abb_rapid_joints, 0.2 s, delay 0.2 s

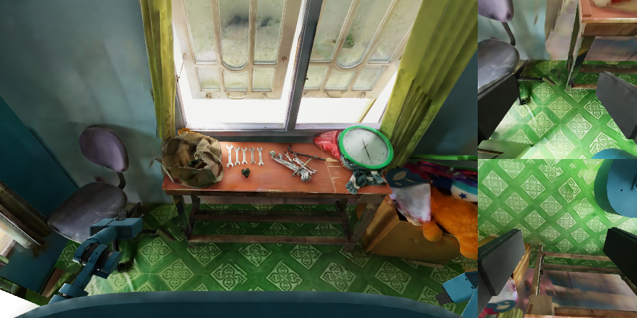R joints 116 -91 118 109 -17 -130 -42, 233 -603 152, 0 0 -100, -9 100 0, 72. L joints -80 -89 105 -100 19 46 -23, 531 429 68, 73 3 -68, 3 -100 -2, 72. Torso joints 403. Base. Head 0 45. Camera 61 0 880, 70 0 -71, 0 -100 0
T_ROB_R: MoveAbsJ [115.8,-91.1,118.5,108.5,-16.7,-130.0,-41.6], vmax, fine, tool0;
T_ROB_R: g_MoveTo 72.0;
T_ROB_L: MoveAbsJ [-80.2,-89.0,104.6,-99.7,19.1,45.7,-22.9], vmax, fine, tool0;
T_ROB_L: g_MoveTo 72.0;
Set_torso [403.0];
Set_base [0.0,0.0,0.0];
Set_head [0.0,44.8];

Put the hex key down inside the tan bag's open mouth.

Set_base [19.5,-1.0,1.7];
